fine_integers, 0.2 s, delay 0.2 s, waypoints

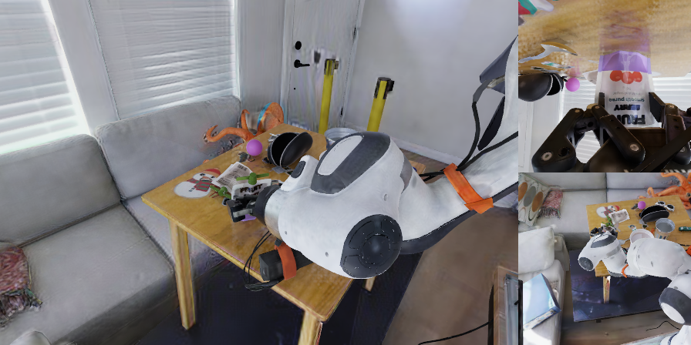R 632 194 67, 78 -46 -42, 50 87 -3, 60. Camera 339 593 429, 48 -70 -52, -83 -56 1
63220,19390,6706,5058,19568,-3613,6028

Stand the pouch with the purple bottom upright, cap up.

63270,19383,6341,5054,19610,-3567,8840
